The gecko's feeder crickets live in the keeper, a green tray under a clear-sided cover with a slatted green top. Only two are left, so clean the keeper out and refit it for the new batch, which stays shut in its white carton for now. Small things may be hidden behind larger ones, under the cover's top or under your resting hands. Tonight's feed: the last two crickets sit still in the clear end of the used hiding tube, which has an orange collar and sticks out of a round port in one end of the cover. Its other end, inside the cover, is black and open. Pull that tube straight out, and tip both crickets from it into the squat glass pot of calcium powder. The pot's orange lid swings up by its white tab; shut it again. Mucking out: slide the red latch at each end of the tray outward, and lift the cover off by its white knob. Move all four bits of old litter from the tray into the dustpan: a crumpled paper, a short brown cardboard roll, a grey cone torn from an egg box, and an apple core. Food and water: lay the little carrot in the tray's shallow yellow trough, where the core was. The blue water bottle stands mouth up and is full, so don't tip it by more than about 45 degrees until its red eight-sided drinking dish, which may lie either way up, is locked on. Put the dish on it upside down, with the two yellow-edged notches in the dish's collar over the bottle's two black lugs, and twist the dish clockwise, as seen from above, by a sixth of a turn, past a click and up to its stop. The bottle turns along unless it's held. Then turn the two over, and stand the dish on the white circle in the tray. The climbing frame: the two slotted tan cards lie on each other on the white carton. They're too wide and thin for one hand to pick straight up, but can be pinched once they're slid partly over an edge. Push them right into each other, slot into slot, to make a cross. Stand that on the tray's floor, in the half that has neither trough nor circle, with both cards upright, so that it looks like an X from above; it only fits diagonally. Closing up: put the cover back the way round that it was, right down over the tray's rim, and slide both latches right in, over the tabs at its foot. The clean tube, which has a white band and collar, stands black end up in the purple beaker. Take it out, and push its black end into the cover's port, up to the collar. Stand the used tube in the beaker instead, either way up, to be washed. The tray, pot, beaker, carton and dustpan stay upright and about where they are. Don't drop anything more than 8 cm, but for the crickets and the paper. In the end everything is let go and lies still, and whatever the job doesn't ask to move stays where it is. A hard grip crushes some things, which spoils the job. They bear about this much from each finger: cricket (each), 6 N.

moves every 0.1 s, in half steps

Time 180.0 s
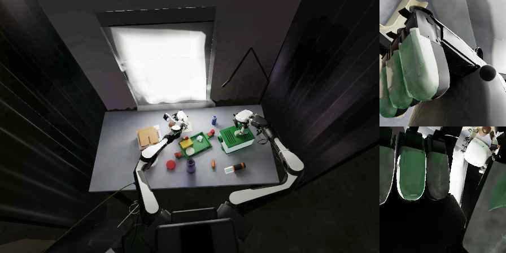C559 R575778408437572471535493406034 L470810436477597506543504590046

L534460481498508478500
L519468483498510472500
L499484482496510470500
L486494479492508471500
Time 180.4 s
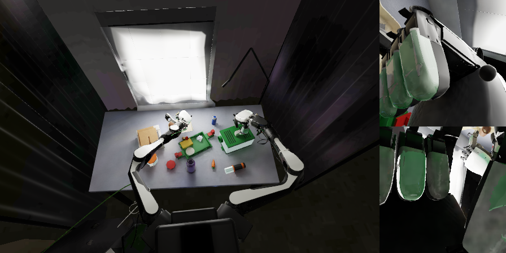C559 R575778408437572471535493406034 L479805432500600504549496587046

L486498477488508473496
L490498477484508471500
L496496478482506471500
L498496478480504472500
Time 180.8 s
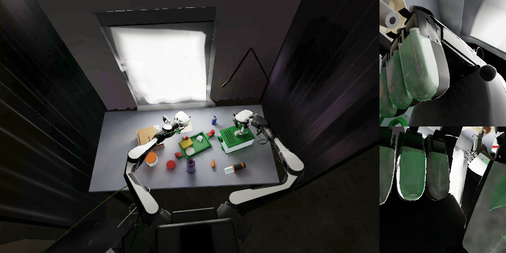C559 R575778408437572471535493406034 L481805427522597492553495585046

L500498480476504476500
L501498482475504480500
L503498482473502482494
L507496483471500482494
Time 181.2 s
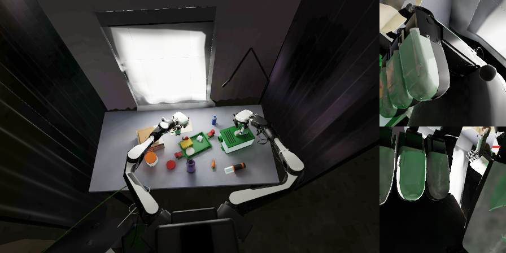C559 R575778408437572471535493406034 L482804422536589474554503584044

L512498481469498486495
L514500481469496488500
L509500491483498493500
L511502493484498495500
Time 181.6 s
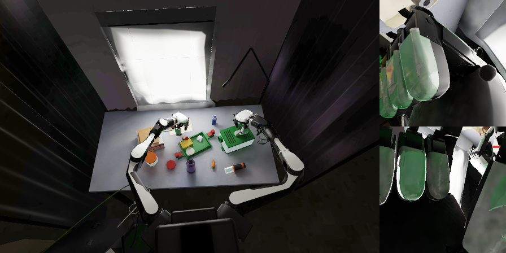C559 R575778408437572471535493406034 L484804418544580460552513584042

L511502489480494496500
L509500489480494496500
L508500495488498497500
L506500494488496497500
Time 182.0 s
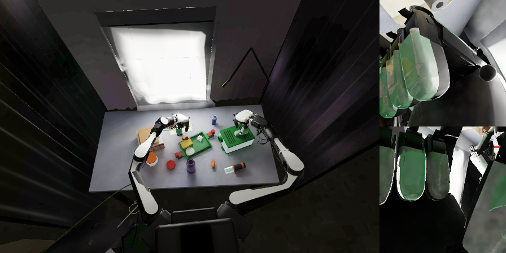C559 R575778408437572471535493406034 L486804416548574452550522584042

L507500492482492497500
L507500489480492498500
L507500492486494499500
L506500498494498500500
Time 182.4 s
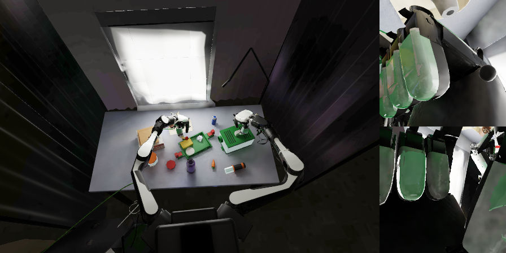C559 R575778408437572471535493406034 L487804414551567447547530583042

hold
hold
hold
hold
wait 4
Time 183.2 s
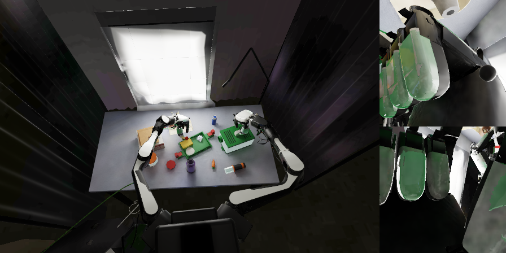C559 R575778408437572471535493406034 L487804414551567447546530583042

L502514494
L503524488
L501528486
L501522486
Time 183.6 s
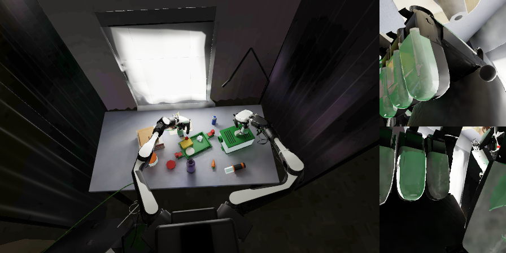C559 R575778408437572471535493406034 L488807413551567446547531583042

L499518490
L499516492
L501516490
L499516490
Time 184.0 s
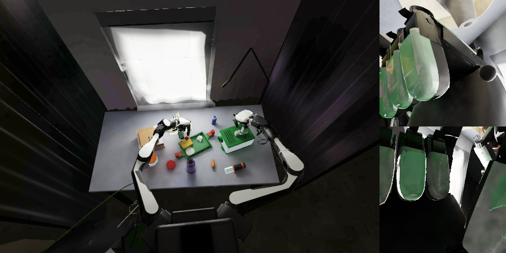C559 R575778408437572471535493406034 L489810411551567446547530583042

L499516492
L496514494
L496508496500500500460
L496504498500500500460
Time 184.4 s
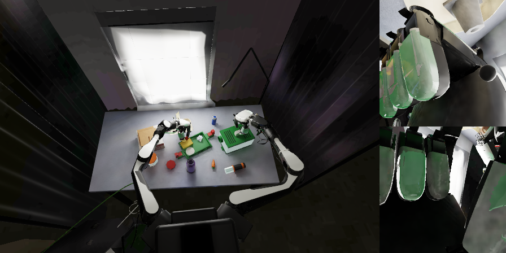C559 R575778408437572471535493406034 L489812410551567446547531583023

L496500500500498500474
L496502502500498502485
L496502502500500500485
L496502502502500500485
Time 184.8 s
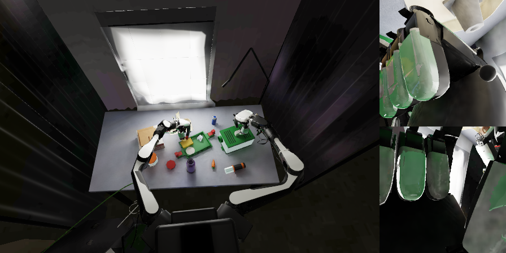C559 R575778408437572471535493406034 L489811410552566446547530583019

L496502502
L496502502
hold
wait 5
L498484504508506507490
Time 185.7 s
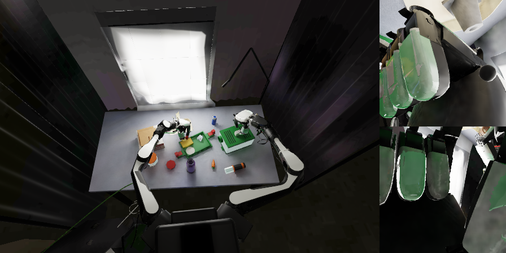C559 R575778408437572471535493406034 L489811410551567447547530583019

L498466506513512509490
L497462512521518514490
L497466516525518512490
L501476516527520512490
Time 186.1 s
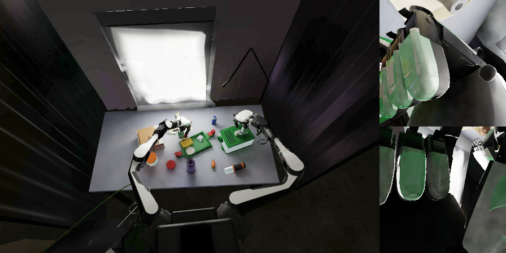C559 R575778408437572471535493406034 L487808413536580453553523581019

L503484508525520514490
L501488510525522516490
L501488514525522514490
L503490516525520514490
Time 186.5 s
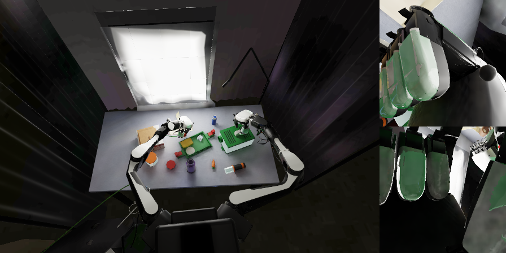C559 R575778408437572471535493406034 L486808416519592465563516576019

L501494516525520514490
L498496520523522514490
L498498524523522514490
L494502532523520516490
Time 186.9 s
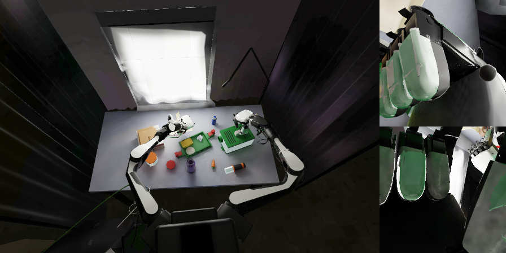C559 R575778408437572471535493406034 L483808421501598483573511567019

L493504536521518514490
L500502520511512507490
L505506516508508505490
L504506520508510505490
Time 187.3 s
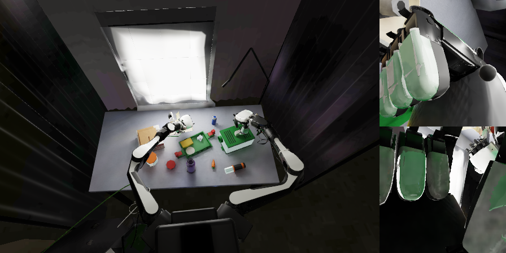C559 R575778408437572471535493406034 L481809427492600495578510562019

L504508520508510505490
L505506512504506500490
L510508505500502498490
L510512503500502498490
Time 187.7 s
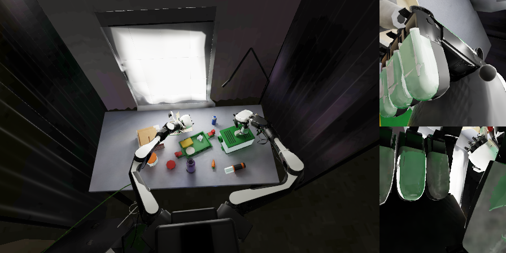C559 R575778408437572471535493406034 L479810430489599500580509560019

L512512503
L512514501498502498490
L512512501500504498490
L512510501
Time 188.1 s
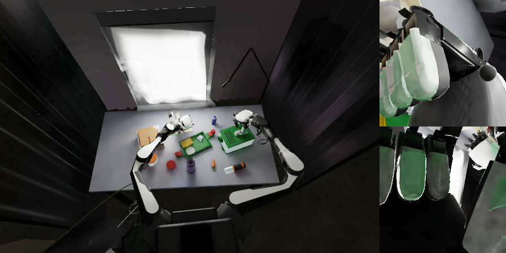C559 R575778408437572471535493406034 L479813431487599501580509559019

L512506499498502496518
L512500499498500496518
L512496499498500496515
L512496499498502496509
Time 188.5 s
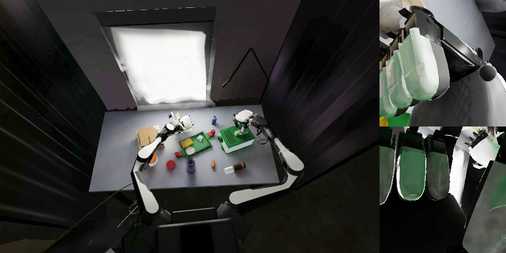C559 R575778408437572471535493406034 L479814431488599501580509559026

L514496499498502496506
L512496499498500498505
L510496499
L508496499
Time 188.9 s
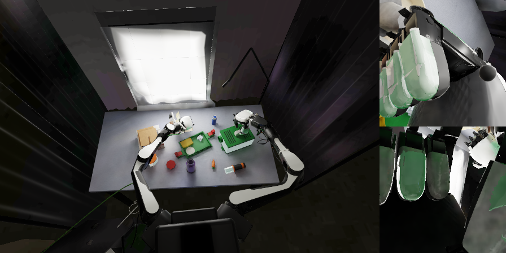C559 R575778408437572471535493406034 L480814431489599500580509559027

L504496500
hold
hold
hold
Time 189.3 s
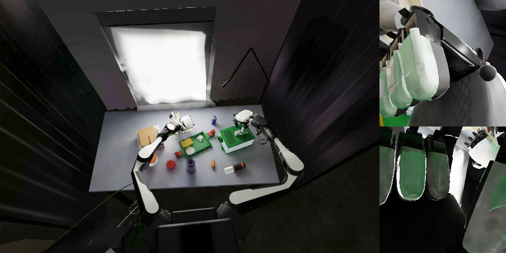C559 R575778408437572471535493406034 L480814431489599500580509559027

L515478489498504498500
L532456476496508494500
L553454466493516489507
L555462464491518487507
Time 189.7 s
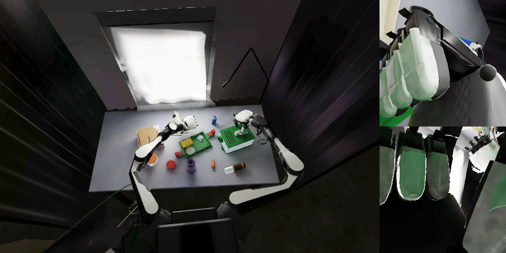C559 R575778408437572471535493406034 L489808426494600497585507553029

L532480476493512491507
L536490475491516491512
L548492470489518489512
L546494472491518489510
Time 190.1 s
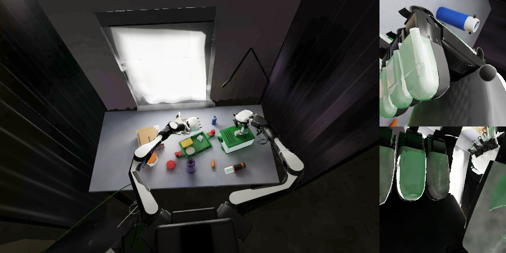C559 R575778408437572471535493406035 L496806420499600491590505543035

L555492468491518489511
L555496464489518489509
L553498468491516489508
L536498481494512494506
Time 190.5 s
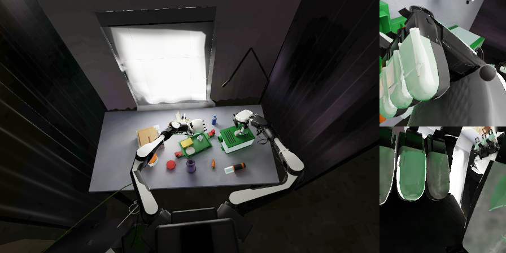C559 R575778408437572471535493406035 L505805415504599485594501533041

L529502484494510496505
L525504486494508496500
L525506486494508494500
L521506486496508496500
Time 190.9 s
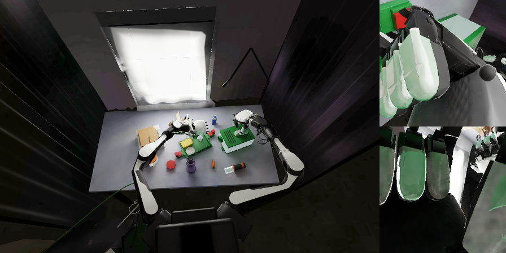C559 R575778408437572471535493406035 L509805412507598482596498528041

L517506487496506496500
L515506489496506498500
L513508489496504498500
L513508489496504498500
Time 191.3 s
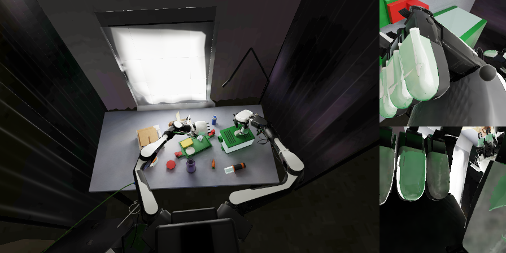C559 R575778408437572471535493406035 L512805410508598479597497524041

L513506489496504498500
L506506494
L504504498
hold
